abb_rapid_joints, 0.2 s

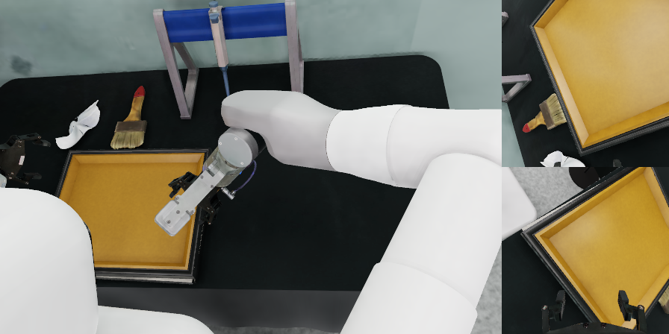R joints 92 28 -116 -93 18 -9 35, 365 52 120, -8 57 -82, 52 72 46, 69. L joints -61 82 78 -82 4 -31 -37, 457 402 132, 42 -41 -81, -74 35 -57, 68. Camera 11 -208 875, 50 17 -85, 9 -99 -14
T_ROB_R: MoveAbsJ [92.2,27.6,-116.1,-93.0,18.1,-8.6,35.5], vmax, fine, tool0;
T_ROB_R: g_MoveTo 68.7;
T_ROB_L: MoveAbsJ [-60.8,81.7,78.3,-82.4,3.8,-30.8,-37.1], vmax, fine, tool0;
T_ROB_L: g_MoveTo 68.2;

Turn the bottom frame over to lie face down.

T_ROB_R: MoveAbsJ [93.8,26.0,-117.1,-94.1,14.0,-9.1,35.8], vmax, fine, tool0;
T_ROB_R: g_MoveTo 69.0;
T_ROB_L: MoveAbsJ [-60.4,84.5,78.7,-86.2,11.3,-36.2,-34.5], vmax, fine, tool0;
T_ROB_L: g_MoveTo 69.4;
